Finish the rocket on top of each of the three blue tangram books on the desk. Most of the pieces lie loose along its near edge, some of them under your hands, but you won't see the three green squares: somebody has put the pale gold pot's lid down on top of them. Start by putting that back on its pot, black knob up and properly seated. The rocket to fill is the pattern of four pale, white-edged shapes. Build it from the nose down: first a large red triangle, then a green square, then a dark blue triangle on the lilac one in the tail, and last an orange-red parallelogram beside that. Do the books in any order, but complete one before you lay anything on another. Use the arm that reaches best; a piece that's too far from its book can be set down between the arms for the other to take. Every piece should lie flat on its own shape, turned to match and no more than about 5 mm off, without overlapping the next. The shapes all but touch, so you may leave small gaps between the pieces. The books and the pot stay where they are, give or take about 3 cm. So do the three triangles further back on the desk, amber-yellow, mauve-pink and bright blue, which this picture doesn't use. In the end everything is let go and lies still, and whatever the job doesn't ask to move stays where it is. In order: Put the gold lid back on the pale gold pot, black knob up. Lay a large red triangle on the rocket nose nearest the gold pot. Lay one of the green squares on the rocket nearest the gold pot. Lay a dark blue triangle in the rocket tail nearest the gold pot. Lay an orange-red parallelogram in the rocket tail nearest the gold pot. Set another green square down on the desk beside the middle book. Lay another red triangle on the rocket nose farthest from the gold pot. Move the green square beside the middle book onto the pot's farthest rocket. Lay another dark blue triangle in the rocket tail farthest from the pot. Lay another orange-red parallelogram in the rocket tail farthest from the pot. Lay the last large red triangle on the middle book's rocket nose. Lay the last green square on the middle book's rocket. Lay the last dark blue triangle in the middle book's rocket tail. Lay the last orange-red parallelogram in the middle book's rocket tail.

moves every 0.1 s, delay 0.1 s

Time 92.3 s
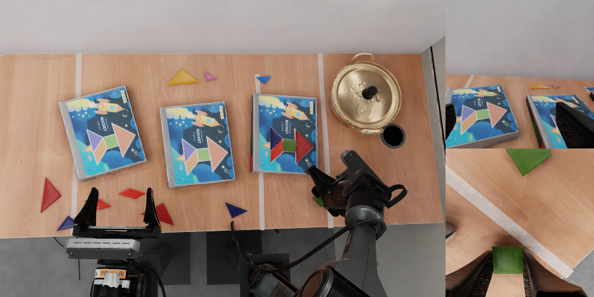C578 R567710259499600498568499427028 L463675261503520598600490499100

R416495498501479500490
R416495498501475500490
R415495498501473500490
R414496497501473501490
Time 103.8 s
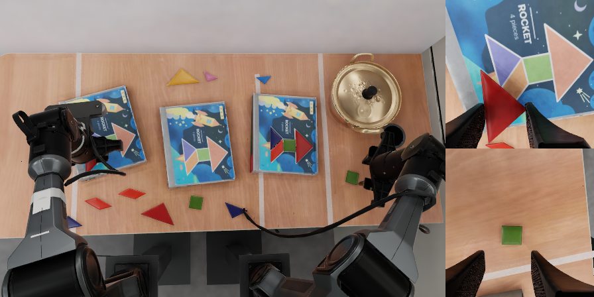C578 R596697272499600498477498403044 L446703285501600495598500519040

L540494533500484500500
L524497519500489500500
L513500510501494500500
L506501505501497500500
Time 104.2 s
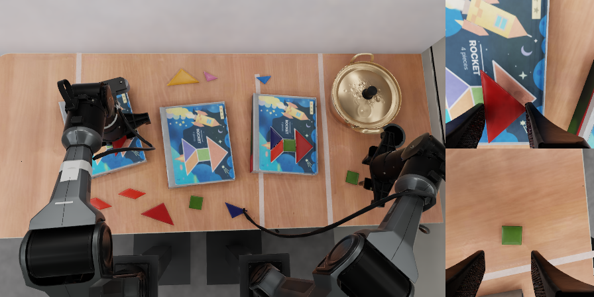C578 R596697272499600498477498403044 L455704292501600494595501532040

L503501504
L502499503
L502498503
L502497503
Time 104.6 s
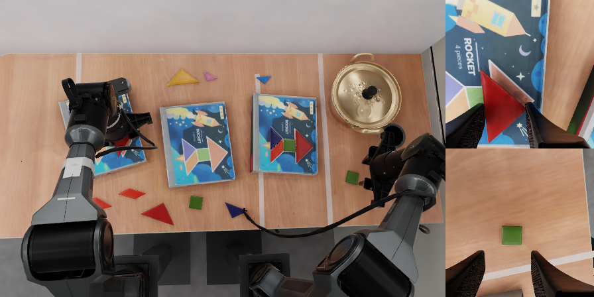C578 R596697272499600498477498403044 L455705292501600493594502533040

L502497503
L502497503
L502497503
L502497503
L502497502
L501497502
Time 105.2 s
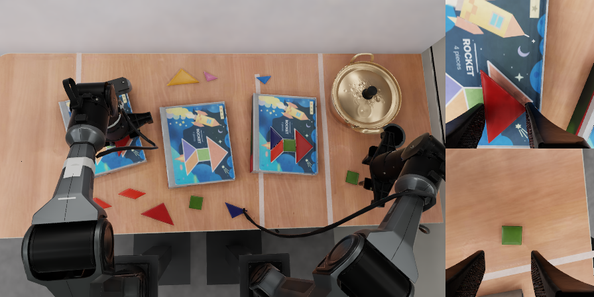C578 R596697272499600498477498403044 L456705293501600494594501533040

L500497502
L500497502
L500497501
L500497501
L500498501
hold
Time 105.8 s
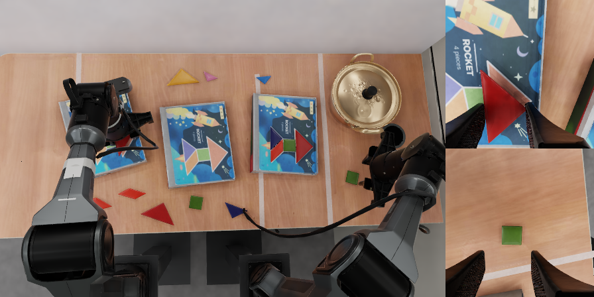C578 R596697272499600498477498403044 L456704293501600494594501533040

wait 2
L502502501
L503503503
L504506503501499500500
L505509503
L503511501
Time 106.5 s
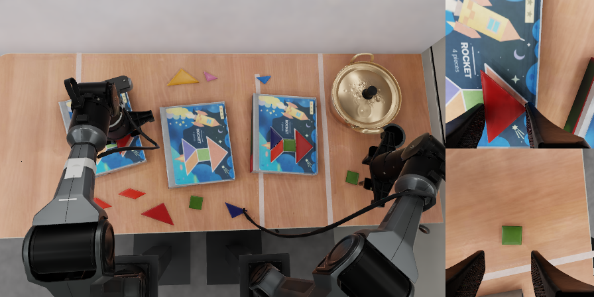C578 R596697272499600498477498403044 L457704294500600496594501533040

L502511498
L501511496497499499500
L501509495497499499500
L501508495497500500500
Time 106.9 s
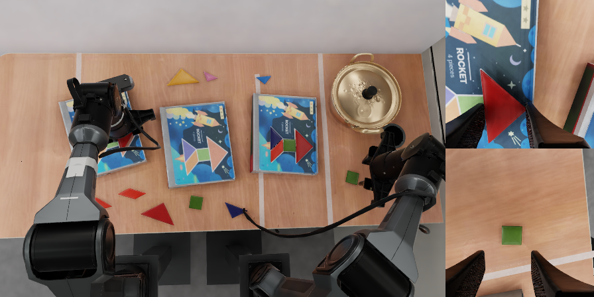C578 R596697272499600498477498403044 L457705295501600498594500534040

L500507495
L500507495
L500506496
L500504498
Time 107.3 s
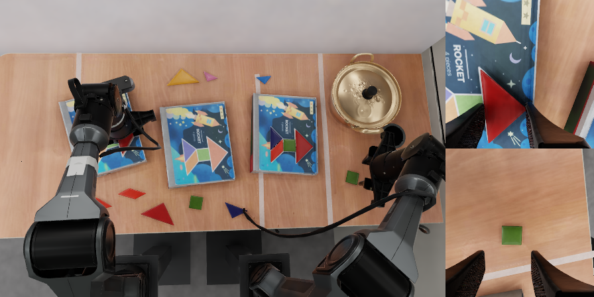C578 R596697272499600498477498403044 L457706294501600496594501534040

L500502499
hold
hold
hold
L500500500500500500514
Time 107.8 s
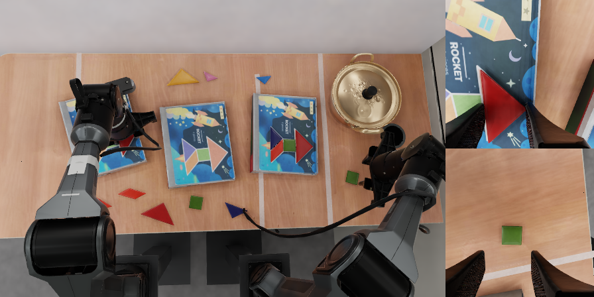C578 R596697272499600498477498403044 L457707294501600495594501534040

L500500500500500500508
hold
hold
hold
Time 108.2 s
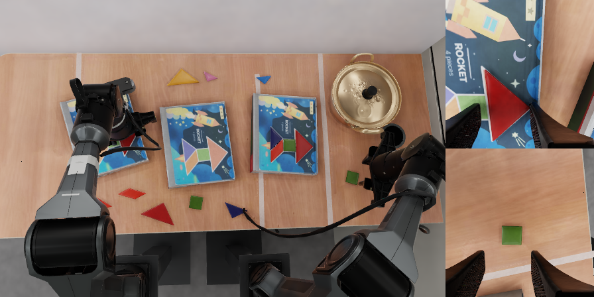C578 R596697272499600498477498403044 L457707294500600495594501534048

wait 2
L500496500
L500492500
L501487500
L501483501
L511482491501501499500
L521483482501503499500
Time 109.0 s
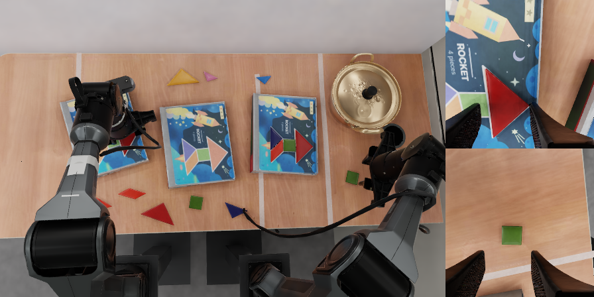C578 R596697272499600498477498403044 L458704294500600496594501533048

L539488465501508500500
L552493452500512500500
L560496445501517500500
L561497445502519500500
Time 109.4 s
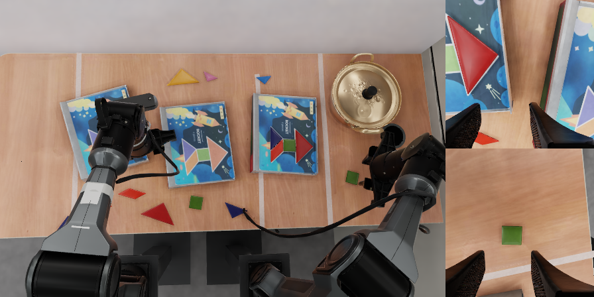C578 R596697272499600498477498403044 L473702279500600494598501521048

L561497447503523499500
L560497447503525499500
L549502457503522499500
L538507466502517500500
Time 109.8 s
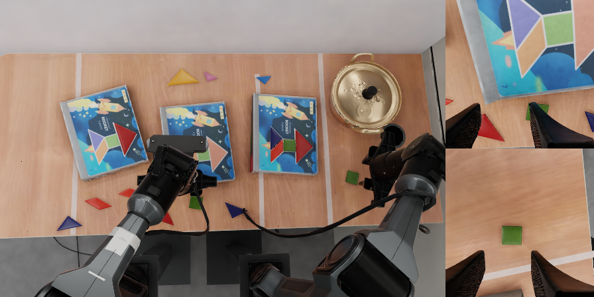C578 R596697272499600498477498403044 L493702261499600496600501493048

L522517482502510500500
L510524493502505500500
L503522499
L500516501
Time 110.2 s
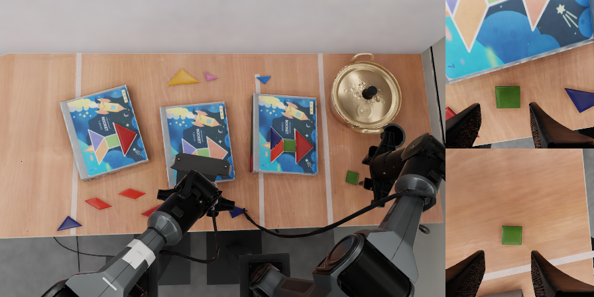C578 R596697272499600498477498403044 L499708256499600497599501485048

L500508502
L499503502
L499501502
L498501502
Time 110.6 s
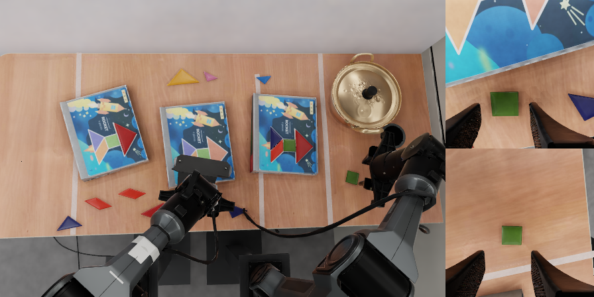C578 R596697272499600498477498403044 L499710256499600498599500485048

L498501502
L498501502
L498500501
hold
hold
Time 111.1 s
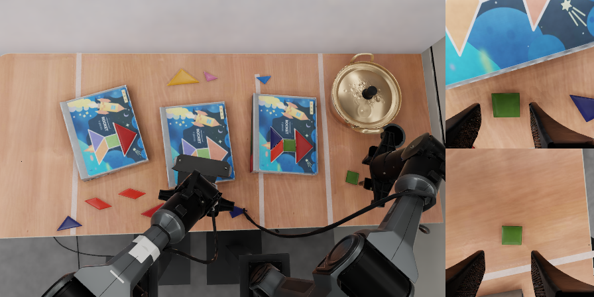C578 R596697272499600498477498403044 L499710256499600498599501484048

hold
L500503500500499500500
L500505499
L500506499
L500506499
L500505500
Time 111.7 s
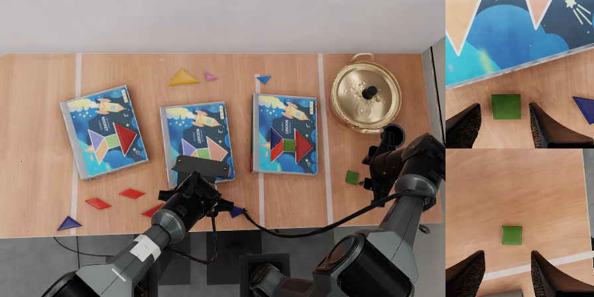C578 R596697272499600498477498403044 L498712256499600498599501485048

L500504500
L500504500
L500504500
L500503500
